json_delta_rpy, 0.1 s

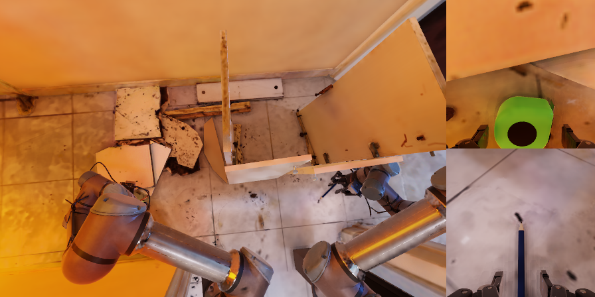R 326 -404 23, -26 35 -90, 80 59 0, 45. L 320 587 32, -27 5 -96, -18 -98 0, 87. Camera 406 214 1241, 14 -6 -99, -9 -99 5

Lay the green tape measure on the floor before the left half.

{"right": {"grip": 0.52}, "left": {"position": {"x": 0.2, "y": -0.2, "z": -1.0}, "grip": 1.00}}
